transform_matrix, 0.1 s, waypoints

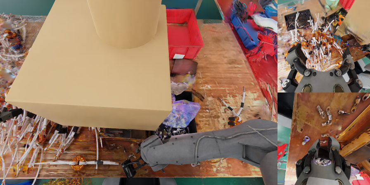R 203 -2 44, -1 16 -99, 86 51 7, 26. L 351 447 393, 75 -31 -59, -37 -93 2, 121. Camera 197 24 802, 42 -1 -91, 0 -100 1
right matrix: -0.516 0.857 -0.014 0.203 0.844 0.511 0.160 -0.002 0.145 0.071 -0.987 0.044; gripper: 0.026
left matrix: 0.554 -0.368 0.747 0.351 -0.198 -0.929 -0.311 0.447 0.809 0.024 -0.587 0.393; gripper: 0.121

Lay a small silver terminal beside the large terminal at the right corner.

right matrix: -0.510 0.860 -0.017 0.201 0.848 0.506 0.157 -0.003 0.144 0.065 -0.987 0.028
